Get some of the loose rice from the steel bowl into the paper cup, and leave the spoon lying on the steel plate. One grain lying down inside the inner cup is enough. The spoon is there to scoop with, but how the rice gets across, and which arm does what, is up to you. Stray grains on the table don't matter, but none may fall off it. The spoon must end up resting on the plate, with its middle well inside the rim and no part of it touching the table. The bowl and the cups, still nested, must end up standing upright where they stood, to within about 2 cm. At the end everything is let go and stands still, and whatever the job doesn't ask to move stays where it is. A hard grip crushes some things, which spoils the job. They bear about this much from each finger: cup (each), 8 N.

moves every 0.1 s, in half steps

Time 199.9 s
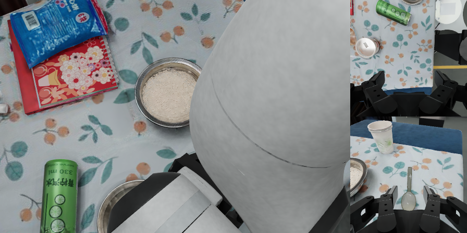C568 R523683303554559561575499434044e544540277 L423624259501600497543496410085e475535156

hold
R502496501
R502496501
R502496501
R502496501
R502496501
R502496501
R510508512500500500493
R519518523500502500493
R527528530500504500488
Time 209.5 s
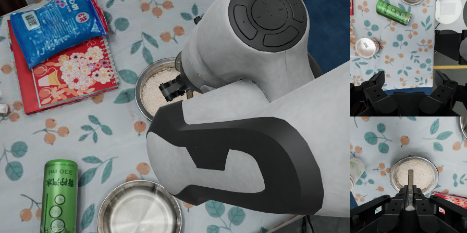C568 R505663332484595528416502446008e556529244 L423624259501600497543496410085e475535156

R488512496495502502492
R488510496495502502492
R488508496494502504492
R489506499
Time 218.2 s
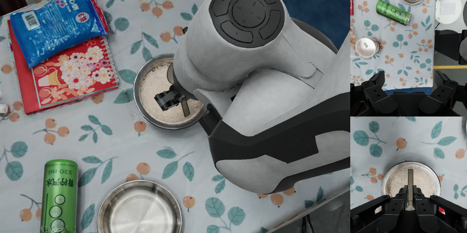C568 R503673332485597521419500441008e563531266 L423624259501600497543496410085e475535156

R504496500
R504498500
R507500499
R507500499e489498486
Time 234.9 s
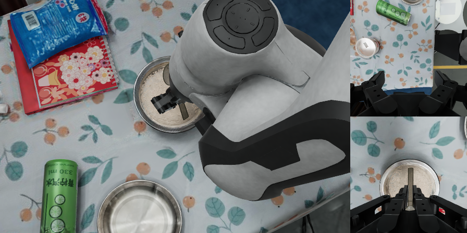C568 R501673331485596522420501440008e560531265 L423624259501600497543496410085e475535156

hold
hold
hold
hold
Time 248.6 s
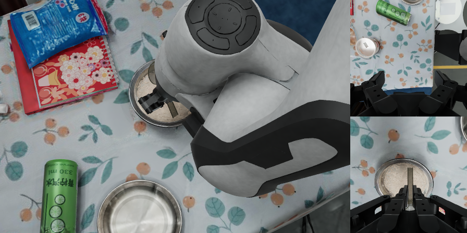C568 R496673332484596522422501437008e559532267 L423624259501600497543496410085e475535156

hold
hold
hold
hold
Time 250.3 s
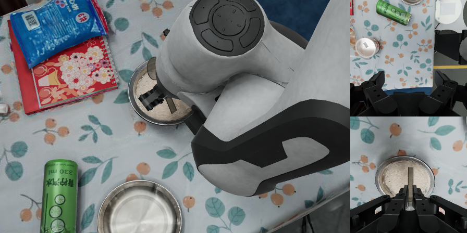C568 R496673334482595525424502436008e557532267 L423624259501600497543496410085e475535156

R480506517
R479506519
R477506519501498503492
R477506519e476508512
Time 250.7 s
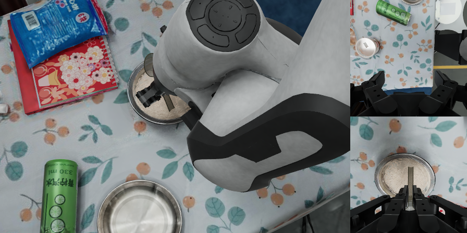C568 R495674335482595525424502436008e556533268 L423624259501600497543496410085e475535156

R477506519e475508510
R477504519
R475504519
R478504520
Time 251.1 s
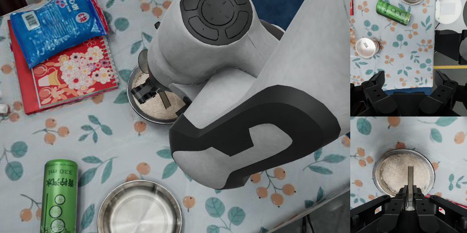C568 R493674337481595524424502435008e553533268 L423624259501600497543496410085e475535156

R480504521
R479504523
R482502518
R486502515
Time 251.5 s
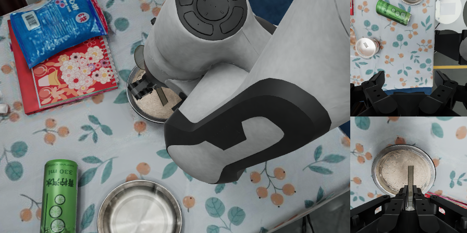C568 R491674338481595525424502435008e553534270 L423624259501600497543496410085e475535156

R487502511
R489502508
R489502508
R491502509
R492502507
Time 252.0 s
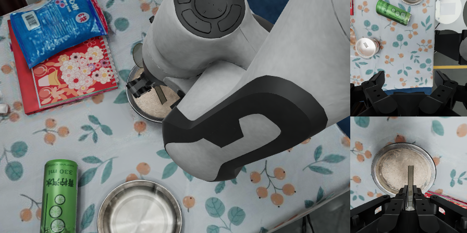C568 R491674339481595525424502435008e552534270 L423624259501600497543496410085e475535156

R493502505
R495500502
hold
hold
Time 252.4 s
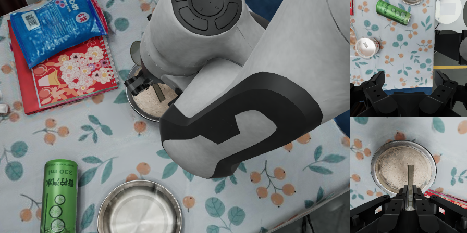C568 R490674340481595525424502435008e552535271 L423624259501600497543496410085e475535156

hold
hold
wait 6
R503494499
R502486501498498499492
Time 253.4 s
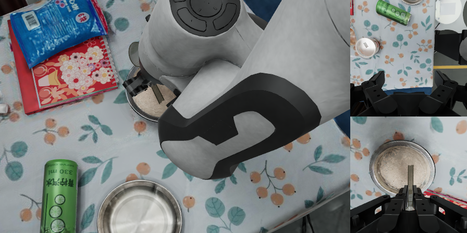C568 R489674340480595525424501435008e552535271 L423624259501600497543496410085e475535156

R508484502496492495492
R513482505493488492492
R523482507492484489492
R529484508492482489492
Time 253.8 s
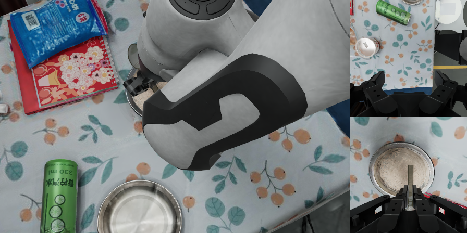C568 R490675339482597519428500431008e553535271 L423624259501600497543496410085e475535156

R533484510492482489492
R534484508493482487492
R532486508495484488492
R529486506496486491492
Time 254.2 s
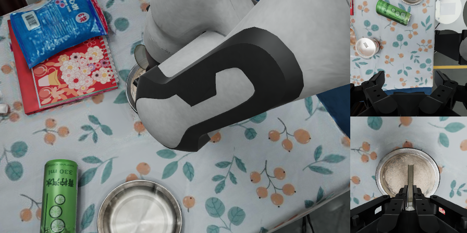C568 R493675340486598512433500425008e554534272 L423624259501600497543496410085e475535156

R525486504498490495492
R522488500500494496492
R523488498
R524490497
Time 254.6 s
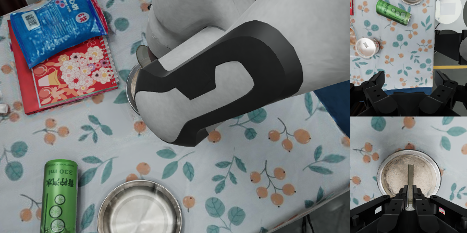C568 R494676340487598511435500424008e555534272 L423624259501600497543496410085e475535156

R528490494
R530492493
R534492491
R537492490
R540492487
R540492487
R540490484
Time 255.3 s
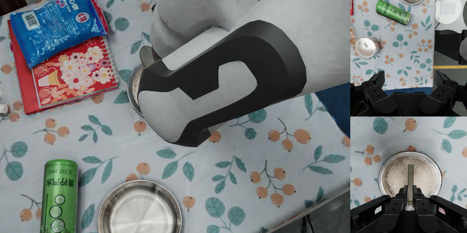C568 R496676339487599511435500424008e555534271 L423624259501600497543496410085e475535156

R538490483
R538490483
R537490485
R533486488
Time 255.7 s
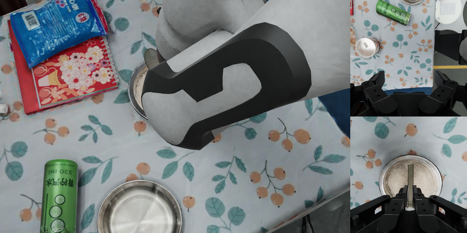C568 R498676338487599510435500424008e556534270 L423624259501600497543496410085e475535156

R527482491
R521476495
R514470498
R513470500
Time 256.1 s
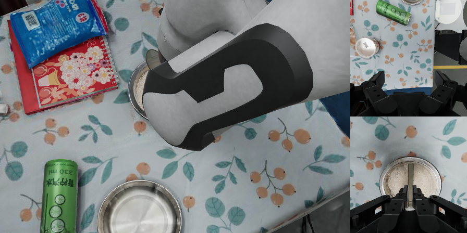C568 R498675338487599510435499424008e556533270 L423624259501600497543496410085e475535156

R515472501
R515474501
R516478499
R516482499
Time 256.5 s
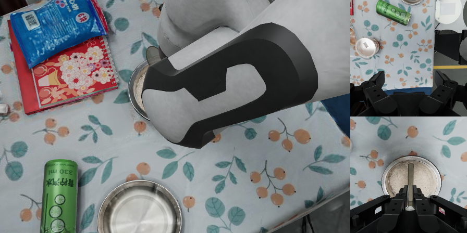C568 R499673338488599511436500423008e557533268 L423624259501600497543496410085e475535156

R513488497
R509494496
R505500496
hold
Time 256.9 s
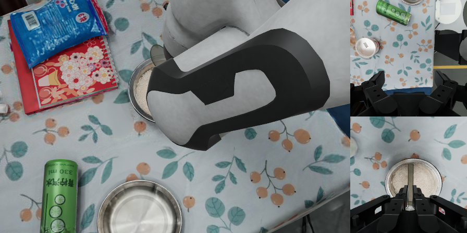C568 R500672337488599512436501423008e558532265 L423624259501600497543496410085e475535156

R497504501
R496502503
R496502503
R496502503
R496502503
R496502503
R496502503
R496502503
R496476503
R496448503
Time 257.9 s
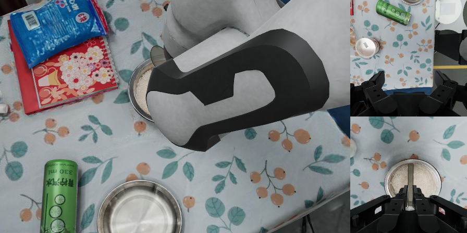C568 R500671337488599511436501423008e558531264 L423624259501600497543496410085e475535156

R493436483494504495492
R493430461488506485492
R487444433481510477492
R483462415474516471492
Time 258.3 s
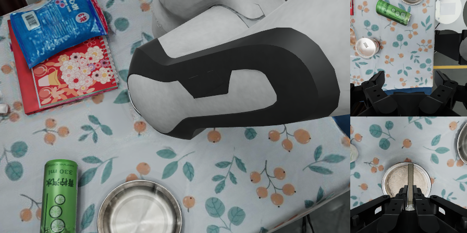C568 R499664331494600503435499424008e559530258 L423624259501600497543496410085e475535156

R484480431481514477492
R484492431480514474492
R486498427477516470492
R491498444480514474492
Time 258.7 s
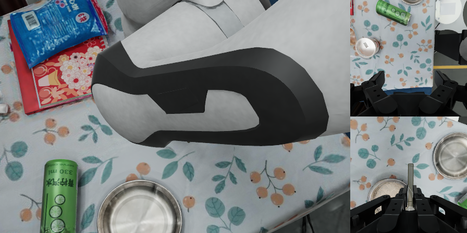C568 R497662318506599490431497428008e559529255 L423624259501600497543496410085e475535156

R483504442478514473492
R479510435474516471492
R481514450477514475492
R476522442477514475492
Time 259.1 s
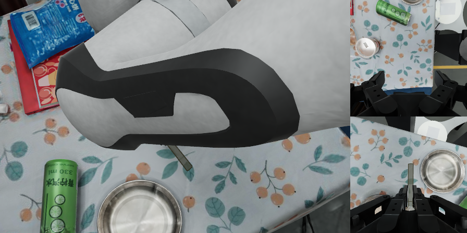C568 R495662308516596478427496432008e556530257 L423624259501600497543496410085e475535156

R475528435477516475492
R476530434477516475492
R473536425478516473492
R471542425476516472492
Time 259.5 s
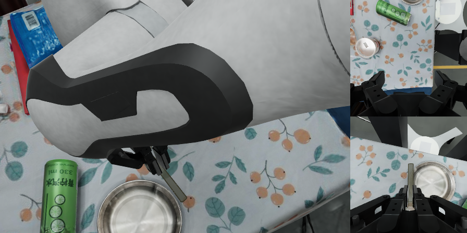C568 R493666297525590465424496436008e552532264 L423624259501600497543496410085e475535156

R473546421476516472492
R478536446482514477492
R480540451484512478492
R482538457484512478492
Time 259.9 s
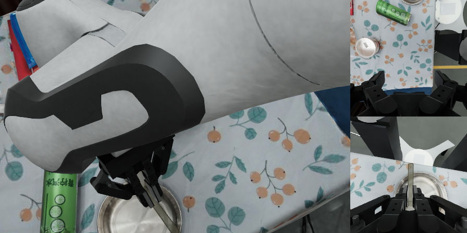C568 R491671288530584456421496439008e547536270 L423624259501600497543496410085e475535156

R483536455486512479492
R483534460488512480492
R484530465489510481492
R487522477493508483492e460526516
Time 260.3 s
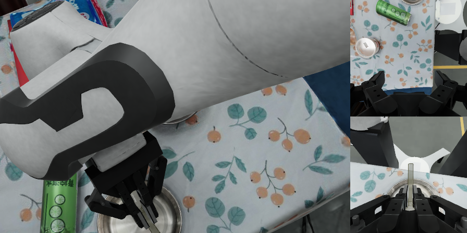C568 R489676280534578447419496442008e543540276 L423624259501600497543496410085e475535156

R490522488497508485492e462520508
R493522496502506487492
R497522501503504490492
R498522504503504490492
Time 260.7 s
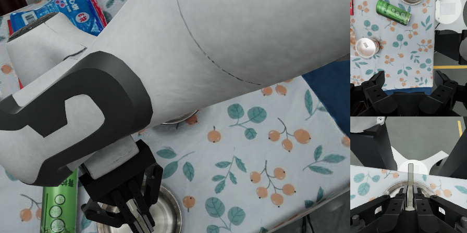C568 R488678278535576445418497443008e539542277 L423624259501600497543496410085e475535156

R499526506505504491492
R499530506505506491492
R496528507505504491492
R495524509506504492492e472512497
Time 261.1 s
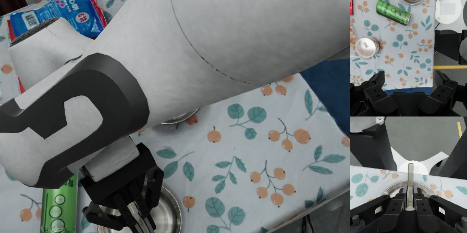C568 R488680277536575444418497443008e538543278 L423624259501600497543496410085e475535156

R495518511506504492492e476510494
R495514511505504494492
R497512510505504494492
R499512511505504496492
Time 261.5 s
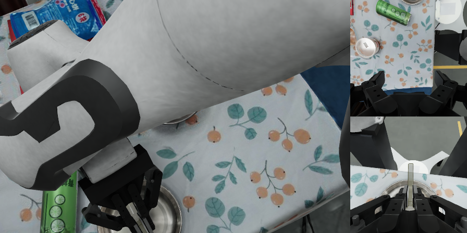C568 R488681278536575445418498443008e537543277 L423624259501600497543496410085e475535156

R499510511505504496492
R499508506505502496492
R496506503
hold
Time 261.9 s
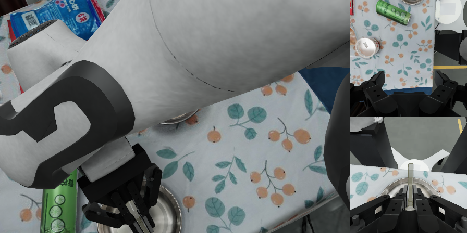C568 R488682278537575445417500445008e536544277 L423624259501600497543496410085e475535156

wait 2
R504500505
R504498505
R505498503
R505498503
R505498503
R505498503
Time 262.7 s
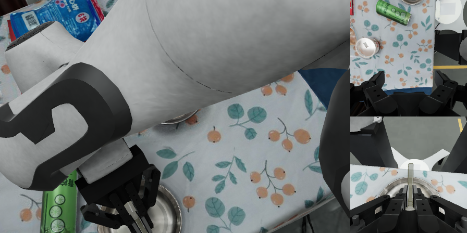C568 R487682278537575445417501445008e535544277 L423624259501600497543496410085e475535156

R504498502
hold
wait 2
R500510504
R499518506
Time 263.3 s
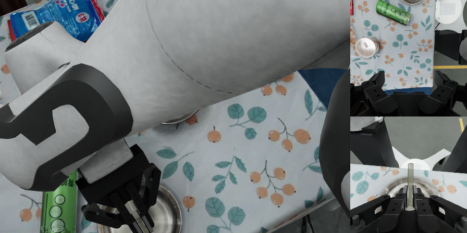C568 R487682279537575446417501444008e535544277 L423624259501600497543496410085e475535156

R498522508
R496528507498502499492
R497530505
R495532506e472522510
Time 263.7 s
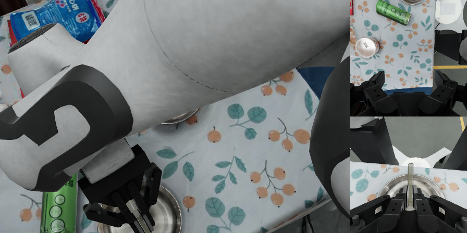C568 R488684279537576446417501444008e534545278 L423624259501600497543496410085e475535156

R495528506e470522505
R491528504
R487526498
R487520495494500504522
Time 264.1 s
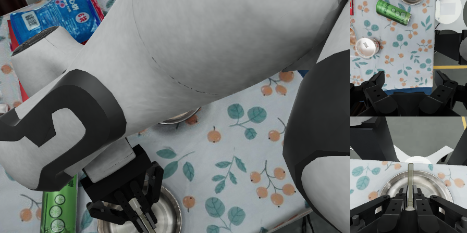C568 R488687281538576447417503445008e532547278 L423624259501600497543496410085e475535156

R487514495494500504522
R488510496494500504522
R488508496494500504511
R488508496494500504500
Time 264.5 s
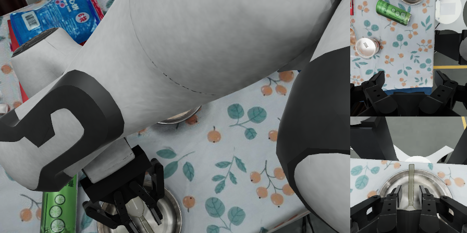C568 R488688281538576447417503445030e532547279 L423624259501600497543496410085e475535156

R489508495494500504500
R489508495494500504500
R490506493495500502500
R494502495
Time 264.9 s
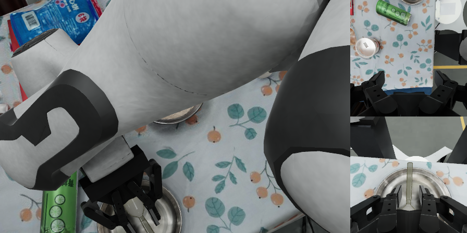C568 R487689281538575446417502444030e531548279 L423624259501600497543496410085e475535156

R496500495
R499496497
R501494498
R503494499
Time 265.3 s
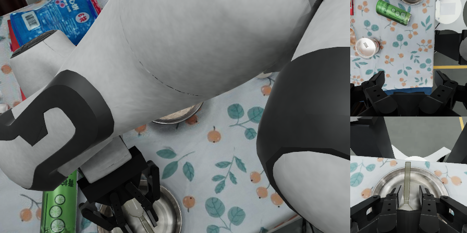C568 R486690280537575445417501444030e530549279 L423624259501600497543496410085e475535156

R504494500
R504494500
R503496499
R502496501
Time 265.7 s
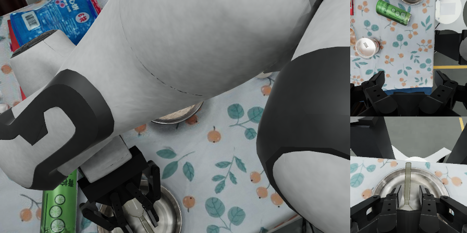C568 R487689280538574445417501444030e530549279 L423624259501600497543496410085e475535156

R502496501
R502496501
hold
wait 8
R498470504
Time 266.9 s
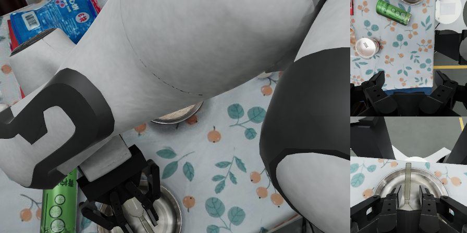C568 R487689280538574445417501444030e531548279 L423624259501600497543496410085e475535156

R495440511
R493422528503496504500
R491416543506492505500
R497434559512480511500
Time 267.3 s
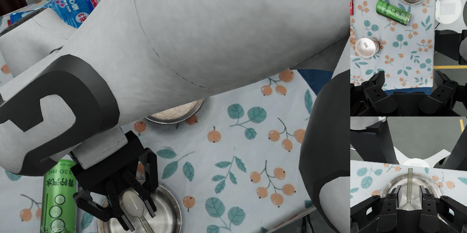C568 R486681282538575446418500443030e533545276 L423624259501600497543496410085e475535156

R506458568518468514500
R513482579523458516500
R519498582525454517500
R520508584526454520500
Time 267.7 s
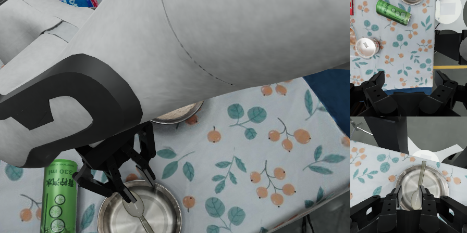C568 R486674294539583461430499428030e538540272 L423624259501600497543496410085e475535156

R522510583525454522500
R524508584523452525500
R524504584522452527500
R524500584520452526500
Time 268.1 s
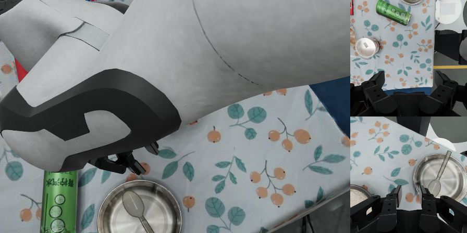C568 R488675304536590476446499416030e541538270 L423624259501600497543496410085e475535156

R525498583519452528500
R523498582518452527500
R521500581517452529500
R521500581515452528500
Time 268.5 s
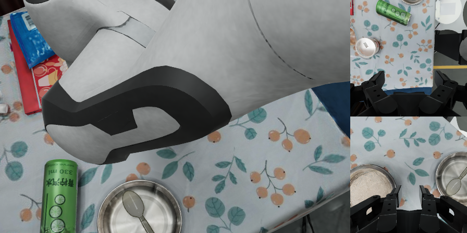C568 R490674316526596489467498406030e546536269 L423624259501600497543496410085e475535156

R520500580514452530500
R521500578511452531500
R518500574510452530500
R514500552508466520500
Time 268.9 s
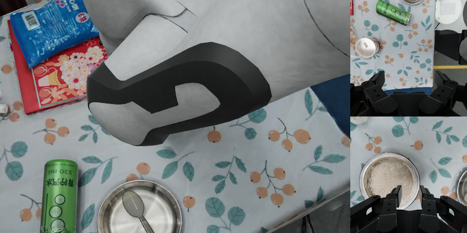C568 R493674330511599499493500400030e550534269 L423624259501600497543496410085e475535156

R507506539505470521500
R501512530503474520500
R497516523502476519500
R498522517501484512500
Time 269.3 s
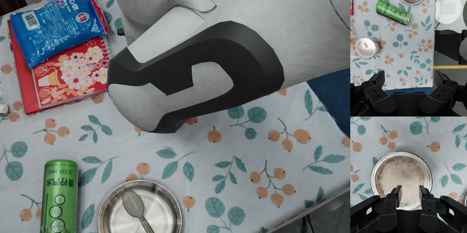C568 R495675335503600501506501400030e552534270 L423624259501600497543496410085e475535156

R495528509501492507500
R491532504499496506500
R487536503
R487538504
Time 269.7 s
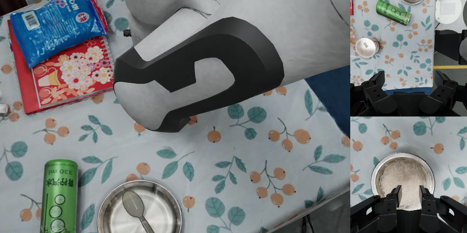C568 R496676335502600501509501400030e552535271 L423624259501600497543496410085e475535156

R487538507
R487534507
R487526507
R487520507
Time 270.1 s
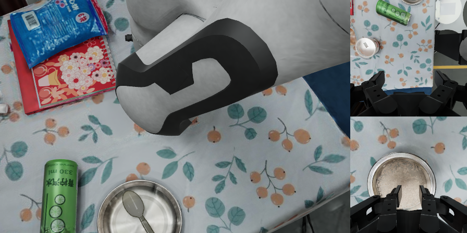C568 R496680335502600500509500400030e550536274 L423624259501600497543496410085e475535156

R486514509
R486514509
R486512509
R489512508
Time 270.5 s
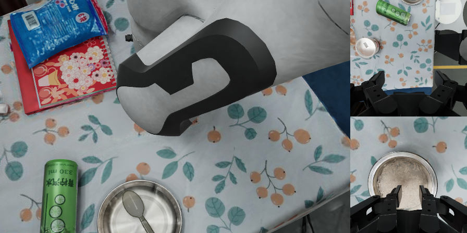C568 R496680336501600501509501400030e550536274 L423624259501600497543496410085e475535156

R491510504
R491506504
R492502503
R495500502
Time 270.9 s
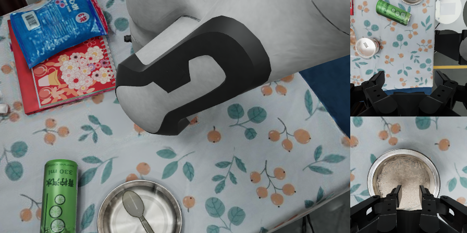C568 R494682336500600500509501400030e550537276 L423624259501600497543496410085e475535156

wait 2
R503498499
R504498497
R504498497
R504498497
R504498497
R504498497
R504498497
R504508497
R505516498
R505520498
R505524498
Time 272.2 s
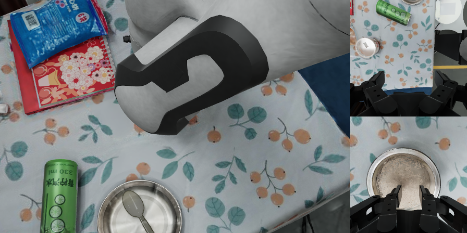C568 R494682336500600500509500400030e549538276 L423624259501600497543496410085e475535156

R506528501
R505528503
R505526503
R505522503
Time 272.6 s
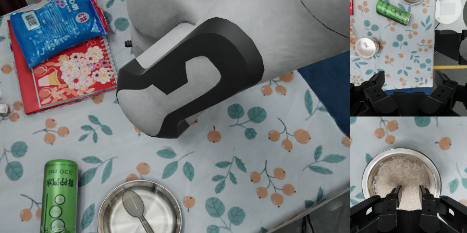C568 R495685336500600499509499400030e548539278 L423624259501600497543496410085e475535156

R504518505
R506514505
R505514507
R505512507
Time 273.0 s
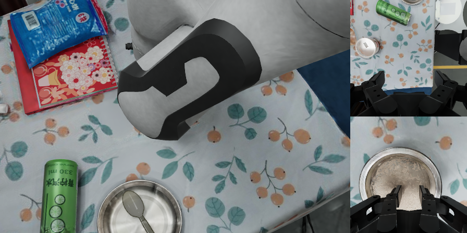C568 R495687336500600499509499400030e548539279 L423624259501600497543496410085e475535156

R505510507
R505508507
R505508507
R504508505
